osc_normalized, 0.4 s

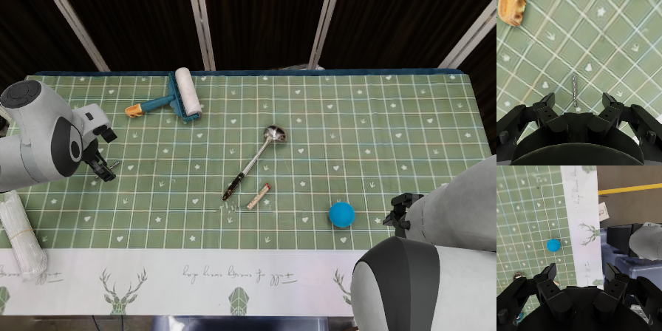R 329 -259 302, -2 0 -100, -100 3 2, 85. L 526 383 55, 0 0 -100, -72 -69 0, 85. Camera 241 -44 853, 37 5 -93, 9 -100 -2

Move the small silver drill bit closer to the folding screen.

[0.000, 0.000, 0.000, 0.000, 0.000, 0.000, -1.00, 0.009, 0.055, -0.107, 0.001, 0.003, 0.020, 0.02]
